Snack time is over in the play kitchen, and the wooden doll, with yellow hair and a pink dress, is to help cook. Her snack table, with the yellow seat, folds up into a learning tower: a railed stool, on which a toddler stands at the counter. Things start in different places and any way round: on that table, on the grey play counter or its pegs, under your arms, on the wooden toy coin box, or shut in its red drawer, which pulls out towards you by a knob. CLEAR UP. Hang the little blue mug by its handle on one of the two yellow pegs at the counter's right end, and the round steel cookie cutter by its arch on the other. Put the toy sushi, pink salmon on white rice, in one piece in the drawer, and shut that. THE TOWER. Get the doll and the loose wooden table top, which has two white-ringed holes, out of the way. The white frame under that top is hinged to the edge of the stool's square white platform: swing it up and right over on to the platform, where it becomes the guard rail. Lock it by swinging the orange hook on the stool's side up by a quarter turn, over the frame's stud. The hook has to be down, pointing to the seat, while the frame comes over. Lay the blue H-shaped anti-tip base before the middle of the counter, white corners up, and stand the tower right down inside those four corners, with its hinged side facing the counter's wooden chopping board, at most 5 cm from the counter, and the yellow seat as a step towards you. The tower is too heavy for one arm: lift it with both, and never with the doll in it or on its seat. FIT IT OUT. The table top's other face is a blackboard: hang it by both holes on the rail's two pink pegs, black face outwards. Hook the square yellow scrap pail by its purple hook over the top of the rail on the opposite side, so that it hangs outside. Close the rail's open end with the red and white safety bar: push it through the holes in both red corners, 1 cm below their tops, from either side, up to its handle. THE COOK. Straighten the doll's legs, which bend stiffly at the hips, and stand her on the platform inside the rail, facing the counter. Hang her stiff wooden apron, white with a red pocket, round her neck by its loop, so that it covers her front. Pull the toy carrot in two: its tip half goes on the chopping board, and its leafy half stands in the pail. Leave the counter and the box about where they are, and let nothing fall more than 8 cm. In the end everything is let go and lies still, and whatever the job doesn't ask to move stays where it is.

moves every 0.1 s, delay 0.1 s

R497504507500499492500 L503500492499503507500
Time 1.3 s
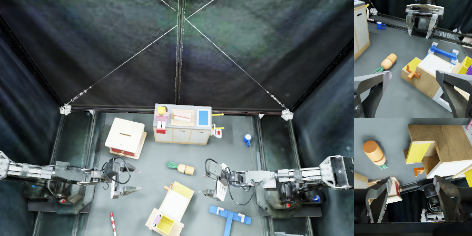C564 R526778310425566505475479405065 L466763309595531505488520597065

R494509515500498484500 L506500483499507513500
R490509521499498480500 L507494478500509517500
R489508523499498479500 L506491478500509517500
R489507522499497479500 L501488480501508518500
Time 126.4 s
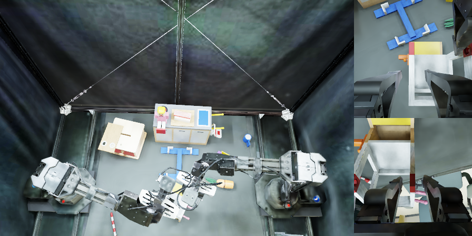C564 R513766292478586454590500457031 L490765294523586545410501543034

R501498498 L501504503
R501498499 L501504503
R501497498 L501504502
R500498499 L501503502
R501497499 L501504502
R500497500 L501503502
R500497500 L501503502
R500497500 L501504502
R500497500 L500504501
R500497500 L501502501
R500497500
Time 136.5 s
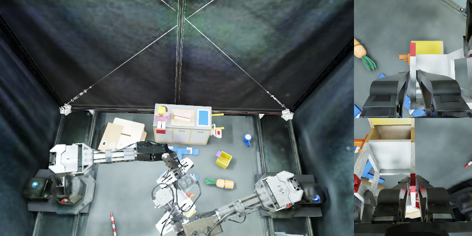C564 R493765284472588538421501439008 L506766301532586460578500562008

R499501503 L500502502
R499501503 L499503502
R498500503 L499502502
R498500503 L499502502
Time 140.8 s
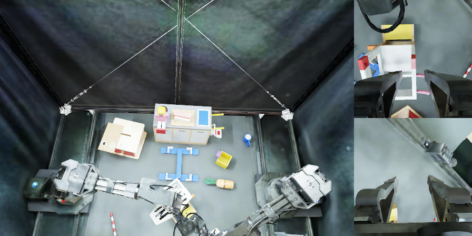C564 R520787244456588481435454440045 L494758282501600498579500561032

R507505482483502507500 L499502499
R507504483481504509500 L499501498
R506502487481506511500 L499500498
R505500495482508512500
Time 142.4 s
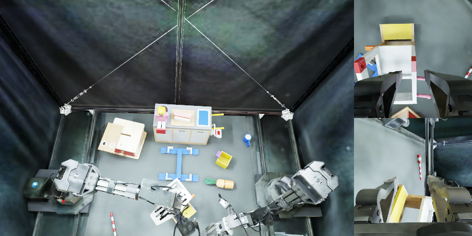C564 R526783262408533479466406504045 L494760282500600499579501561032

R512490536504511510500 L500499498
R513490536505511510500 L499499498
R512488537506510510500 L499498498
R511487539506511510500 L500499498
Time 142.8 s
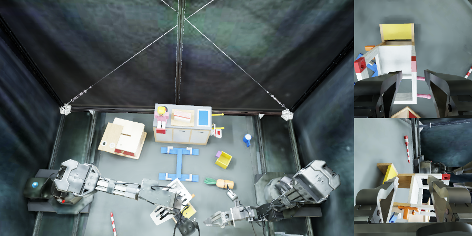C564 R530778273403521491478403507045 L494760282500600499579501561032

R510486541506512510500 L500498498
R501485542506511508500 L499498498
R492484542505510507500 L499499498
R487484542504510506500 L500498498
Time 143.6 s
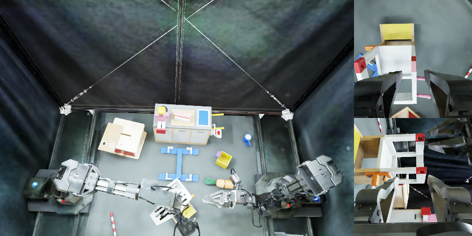C564 R527767295401503510497400504045 L494760282500600499579501561032

R480490522504503502500 L499498498
R488495512503502500500 L499498498
R488498507 L500499498
R486500505 L499499498
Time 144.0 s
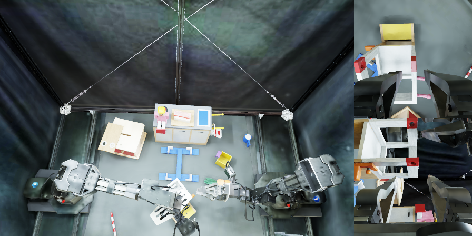C564 R521763301401501513500400503045 L494760282500600499579501561032

R485502506 L500498498
R487504506 L499499498
R488503505 L500499498
R489503505 L499499498
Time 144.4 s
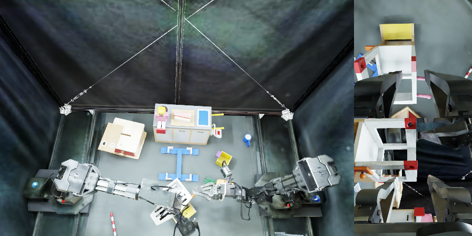C564 R517763301401501513500400502045 L494760282500600499579501561032

R490503506 L500499498
R490503506 L499499498
R492503505
R495503505 L500498498
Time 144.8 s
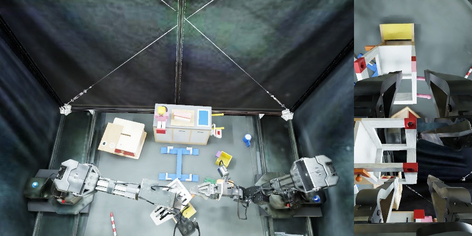C564 R514763301401501513500400502045 L494760282500600499579501561032

R497503504 L499499498
R497503504 L499499498
R498503504 L500498498
R498503504 L500499498
R498503504 L500499498
R498503504 L500498499
R498503504 L499498498
R498503504 L500499498
R498503504 L500499498
R498503504 L500498498
R498503504 L500499498
R498503504 L500498498
R498502504 L500498498
R492503505 L500505498
R487503506502501500500 L501510497501498499500
R485503506 L500512498
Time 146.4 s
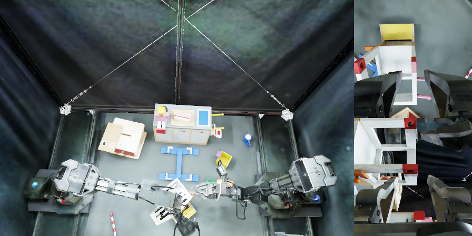C564 R512763302401501513499400501045 L494761282500600499579500561032

R490502506 L500507497
R491502505 L500506497
R490503505 L499506497
R490503506 L499507496
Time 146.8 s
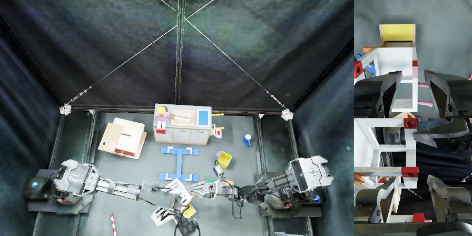C564 R509763302401500513500400501045 L494764282501600499578500562032

R490503506501500500500 L499508496
R490502506 L500507496
R492502506 L500505497500499500500
R495502505 L499504497
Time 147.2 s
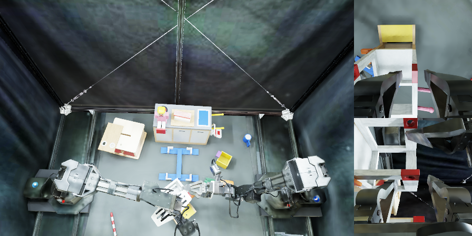C564 R506763303401500512500400501045 L494767282501600499578500562032

R497503504 L499502497
R498502504 L499501497
R498502505 L500500498
R498502504 L499500497
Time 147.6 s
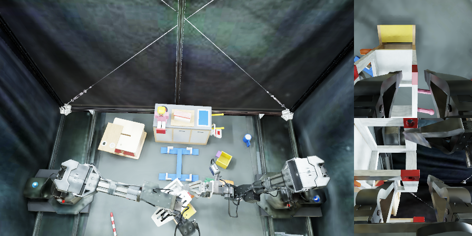C564 R506763303401500512500400500045 L494768281501600499578500563032

R498502504 L500500497
R498502504 L499500497
R498503504 L500499498
R498503505 L499499497
R498501505 L499499498
R498501504 L499500497
R498501504 L499500497
R498501504 L499499497
R498501505 L499499497
R498501505 L500499498
R498502505 L500499498
R498501504 L500499498
R498502504
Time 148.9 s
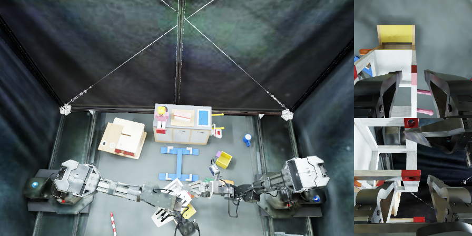C564 R506763303401500512500400500045 L494768281501600499578500563032

R498502504
R498502505
R498502506
R498502505
R498501504
R498501503
R498502504
R498502505
R498501505
R498501505
R498502504
R498502504
R498502504
R498502505
R498501505
R498501505
R498502506
R496503507501503499500
R497503507
R498503505
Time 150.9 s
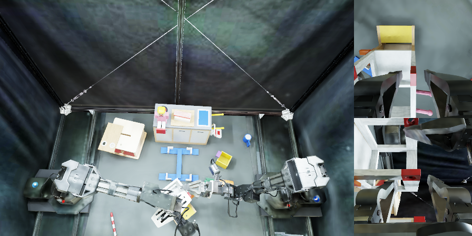C564 R505763303401500513500400501045 L494768281501600499578500563032

R498503505
R498502504
R498501504
R498501504
R498502504
R498501504
R498502504
R498501504
R498501504
R498501504
R498501504
R498501503
R498500503
R498501504
R498501503
R498501504
R498501504502501500460 L499500499500500500469
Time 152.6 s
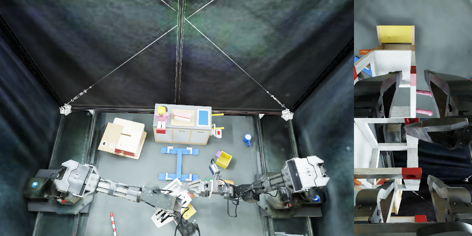C564 R505764304401501513499400502045 L494768281501600499578500563032

R498501503502501500460 L500499500500500500469
R498501503502501500469 L499500499500500500482
R498500504502501501479 L500500500500500500494
R498501504502501500479 L500500500500500500493
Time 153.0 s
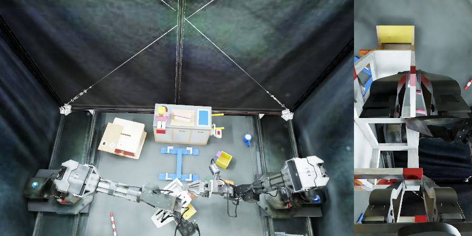C564 R505764304401501513499400502022 L494768281501600499578500563008

R498500503502501500479 L500500500500500500493
R498501504
R498500503
R498500504
R498501503
R498500504
R498500503
R498500503
R498500504
R498500503
R498500503
R498501503
R498500504
R498501503
R498500504
R498500503
R498500503
R498482504 L499482501
R498464504502502500490 L498464502500502500493
R501462514502508501490 L497461513500507499493
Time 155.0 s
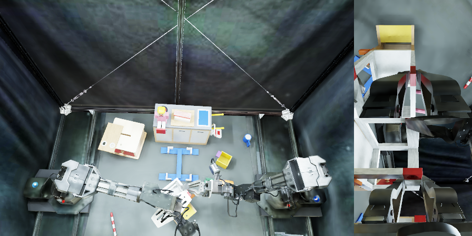C564 R505761304401502513498400502022 L494765281501600499578500563008

R504468523502513501490 L496468525500512500493
R506480532501517501490 L496479535500516499493
R507485536501519502490 L496484540499517498493
R505491529501515502490 L496489532499513498493
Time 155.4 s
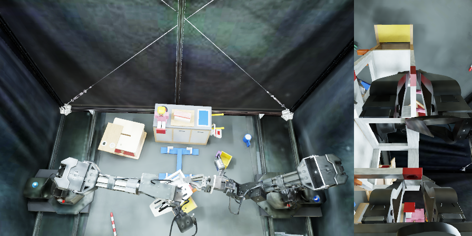C564 R508753311404503527497400501022 L493758290499600500586501551009

R505492529501515502490 L497491533499513498493
R505493530502516502490 L497491537499515498493
R504492527502514502490 L497491532499513498493
R504493527503515501490 L497492533500513498493
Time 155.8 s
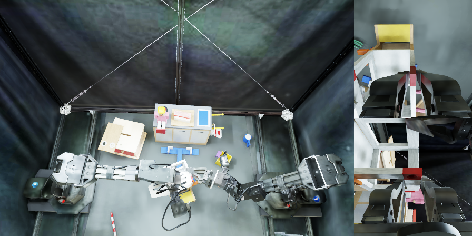C564 R510753320410503544498400503022 L493757302499600500594501535008

R504492528503516501490 L497492537500515498493
R503493525503514501490 L497493531499513498493
R502494526503515501490 L497494532499513498493
R503494528503516501490 L498493536499515498493
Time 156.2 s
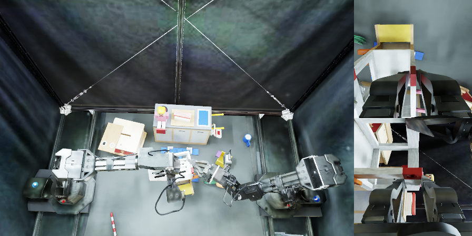C564 R513752329419503558499400503022 L492756313499600500598501519008

R502493524503514501490 L498492531499513498493
R501493525503511500490 L499492530499510498493
R501492525503509500490 L500492529499508498493
R501493525503508500490 L501493529500507498493
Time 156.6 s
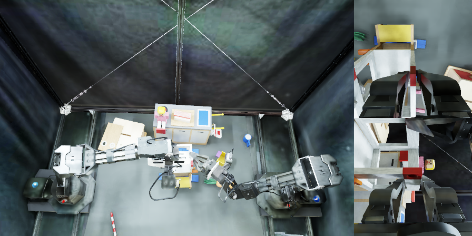C564 R514752335427503569500400503022 L492756323499600499600501505008

R501496522503507499490 L501496525500506499493
R500499518503505499490 L502500519500503499493
R500501517503503499490 L502501516
R499503515503502499490 L501502514
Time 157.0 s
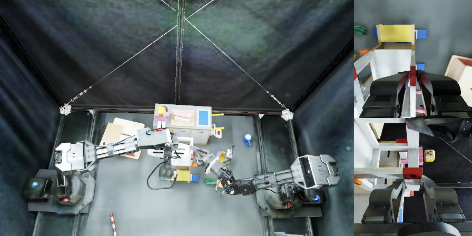C564 R515751342433502574500400503022 L492755332500600500600500497008

R499502514503501499490 L501502512
R499502513 L502503511
R500503512 L502503510
R500503511 L503503510
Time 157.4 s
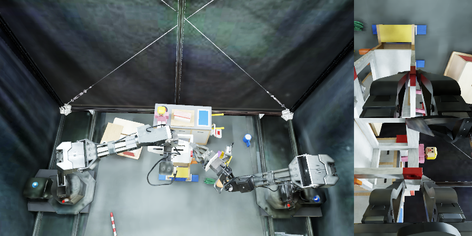C564 R515752346433501574501400502022 L492756335500600500600500497008

R500502509 L502503509
R500501507 L502502506
R500501504 L503501503
R499500503 L502500502
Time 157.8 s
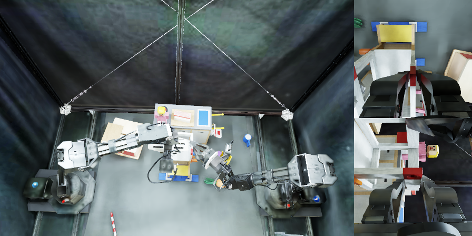C564 R515753348433501575500400502022 L492757337500600500600500497008

R500500503 L502499501
R500500503 L502500502
R500500503 L502499501
R500500503 L502499502
R500500503 L502500501
R500500503 L502500502
R499499502 L502499502
R500499502 L502499501
L502499501
hold
R499498501 L501499501
L502499501
L502499501
L502500501
L502500501
L502498501
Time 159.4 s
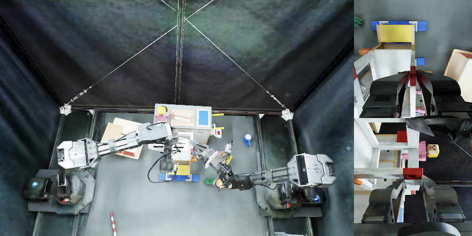C564 R515753348433501575500400501022 L492757338500600500600500498008

hold
hold
hold
hold
hold
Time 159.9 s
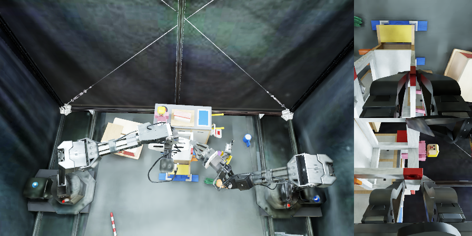C564 R515753349434501575500400500022 L492757338500600500600500498008

hold
hold
hold
hold
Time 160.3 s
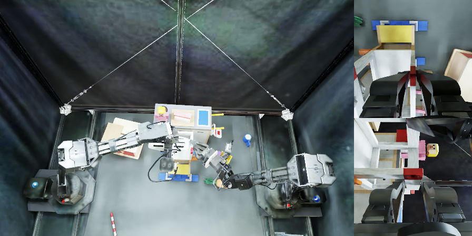C564 R515753349434500575500400500022 L492757338500600500600500498008

hold
R500506499 L501505499
R500511499 L501511499499501500493
R500515499499500500490 L501515499
R500518498 L502518498
R500514497 L502513498
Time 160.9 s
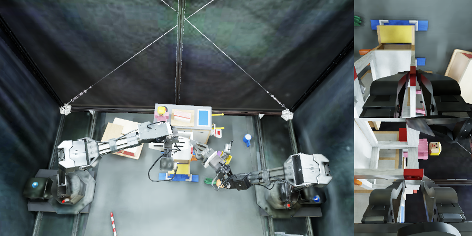C564 R515755350435500576500400500022 L492759339500600499600500498008

R501513497 L501513497
R500513496 L501513497
R501514496 L501514496
R500510496 L501510496
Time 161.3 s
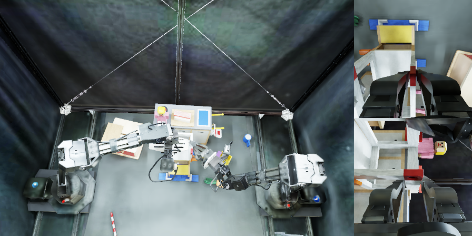C564 R515759350436500576500400500022 L492763339500600499600500499008

R500509495 L501509496
R500511495 L501510496
R500512495 L501511496
R501511496 L501510496
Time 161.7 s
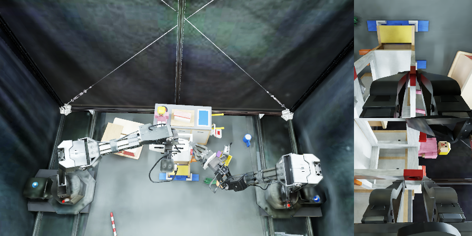C564 R515761350436500576500400500022 L492765339500600499600500499008

R501507496 L501506496
R501505496 L501505496
R500505495 L501505496
R500505495 L501505496
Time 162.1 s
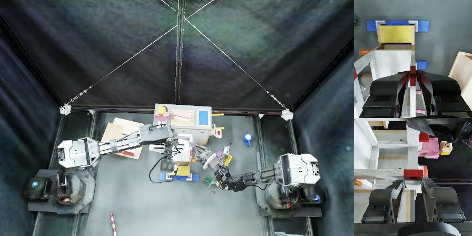C564 R515762350436500577500400500022 L492766339500600499600500499008

R500506495 L501504496
R500505495 L501505496
R500505495 L501504496
R501505495 L501505496
R501505496 L501504496
R501505495 L501505496
R501505496 L501505496
R500506495 L501505496
R500505495 L501504496
R500505495 L501505495
R500505495 L501505496
R500505495498498499517 L501505496500502500517
R500505495498498499517 L501504496500502499517
R501506495498499499513 L501504496500502500513
R503505498 L495505498
R504504499 L494505499
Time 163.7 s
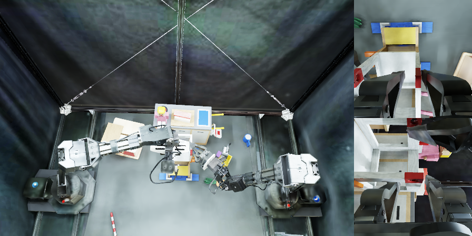C564 R514762349434500575499400499037 L494766338503600498600497497024

R504504500 L495505500
R504504500 L494505500
R514504489 L494490500
R524504477 L494475500500500502500
R522505480 L494480500
R524504485496496494500 L492480505496496498500
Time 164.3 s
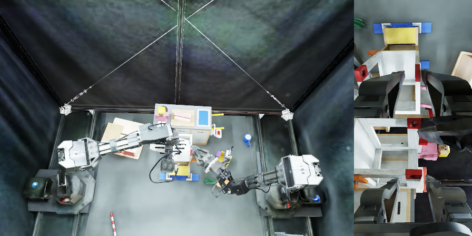C564 R516762346434500575500400499037 L494762338503600498600497497024

R529503490495493488500 L489475509493492495500
R530502493495490484500 L485474516490488491500
R529506496495489482500 L483476520488485489500
R528509497497488482488 L482483519486484489529
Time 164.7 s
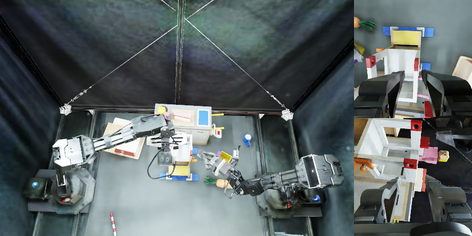C564 R524760340427510567486401500037 L493753340512599489599488504024

R527512494500487483488 L482488517486485490529
R524515492501487483493 L483490517486485490517
R521517492501487482500 L483491515485485490500
R517518493501487481500 L483490515484485490500
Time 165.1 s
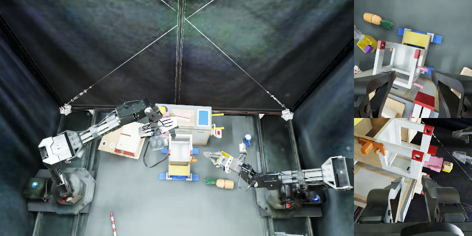C564 R531760338419523555467406491026 L489746345531592476594475523052

R515519493502487481500 L483490516484485491500
R512520493502488481500 L483491515484485490500
R509520494502488481500 L484491515485485490500
R509518495501489483500 L484491514485486490500
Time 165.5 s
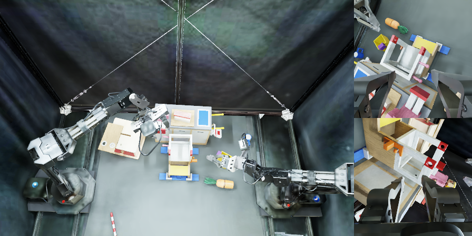C564 R535764336418538543449417476026 L485740350549581467584467543052

R509516496502489483500 L484491514484486490500
R512514497502488483500 L484491514484486489500
R513514497502488483500 L485491514484486489500
R516513497502489483500 L485491514484486489500
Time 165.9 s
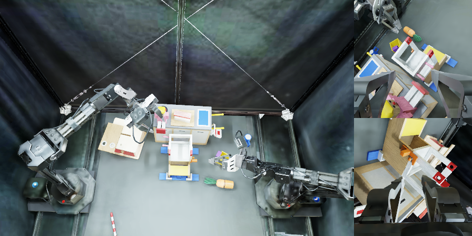C564 R538768334421552532439432460026 L482733355566566464570464561052

R519513496502488483500 L485491515484486489500
R522512497502488483500 L486492515483487489500
R524512498501489484500 L486492515483487489500
R523511498500489484500 L486493514483487489500
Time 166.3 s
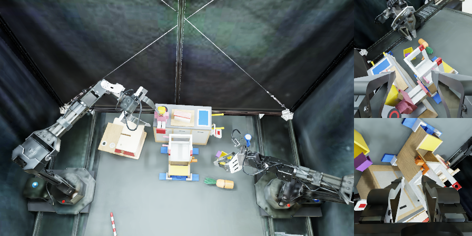C564 R544771334428564525435448445026 L479728360579551465556465575052

R523512497499489483500 L485495515483486489500
R520513497499490482500 L486500514483486489500
R518515496499490482500 L486504515483486489500
R514517496499490482500 L486514515483487489500
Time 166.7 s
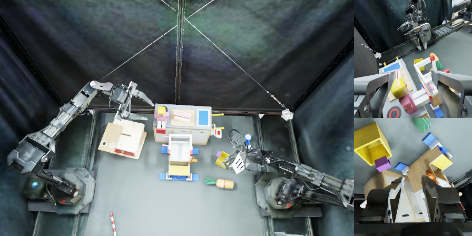C564 R552775334441579517436468430026 L475723366591530473535473590052

R512518497499490481500 L486520516483487488500
R509516499500492483500 L487533515484488490500
R507515498500492484500 L488541513485489491500
R505513498499494487500 L490544510486491493500
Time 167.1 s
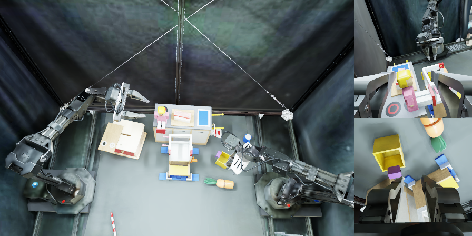C564 R556779335455588515441483421026 L471726370597514482520482596052

R504514499499496488500 L493549510486492494500
R503515500499497489500 L495549509487493495500
R503514499499497490500 L496546506488494496500
R503512499498499491500 L496540505489495497500
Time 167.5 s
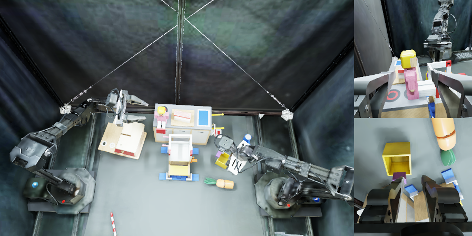C564 R558783337469594515449497414026 L470739374600502492508491599052

R500514498498501494500 L502529502492497498500
R498517497497502497500 L507520499494498500500
R498517496497503499500 L509516496495499501500
R499516496497504499500 L510515493495501501500
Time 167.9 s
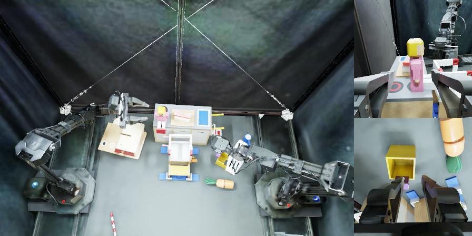C564 R558787339475595516452502412026 L471745377600498497503495600052

R501515494496504499500 L508515494495501501500
R502515493496504499500 L508514495496501501500
R502515493496504499500 L508512495497501501500
R502515493496504499500 L508511495497501501500
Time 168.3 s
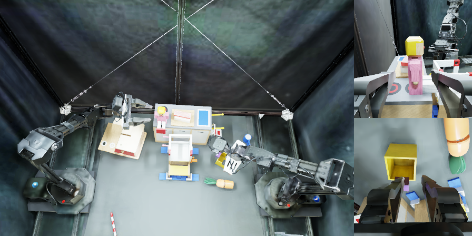C564 R556790340475595516453503412026 L475746376600498497503497600052

R503513493496504499500 L506509496497501501500
R504510492496504499500 L503510496497501501500
R504508492496504499500 L501510496497501501500
R504507491496504499500 L500510497497501501500
